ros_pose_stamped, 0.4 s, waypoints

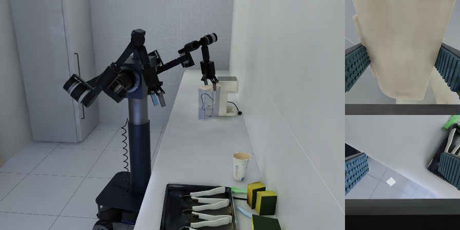R 354 -493 348, 31 -2 -95, 62 -75 22, 84. L 528 200 268, 15 20 -97, -81 59 -1, 69. Base. Camera 781 -1947 852, -23 91 -34, 97 24 0
right_pose: {position: {x: 0.3538, y: -0.4933, z: 0.3481}, orientation: {x: 0.924, y: 0.348, z: 0.146, w: 0.063}}
right_gripper: {position: 0.0844}
left_pose: {position: {x: 0.5284, y: 0.1996, z: 0.2680}, orientation: {x: -0.452, y: 0.883, z: 0.055, w: 0.114}}
left_gripper: {position: 0.0690}
base: {forward: 0.0000, left: 0.0000, turn_left: 0.000}

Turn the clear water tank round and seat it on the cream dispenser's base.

right_pose: {position: {x: 0.3537, y: -0.4933, z: 0.3481}, orientation: {x: 0.924, y: 0.348, z: 0.145, w: 0.063}}
left_pose: {position: {x: 0.5286, y: 0.1993, z: 0.2780}, orientation: {x: -0.451, y: 0.883, z: 0.055, w: 0.113}}
left_gripper: {position: 0.0279}
base: {forward: 0.0000, left: 0.0000, turn_left: 0.001}
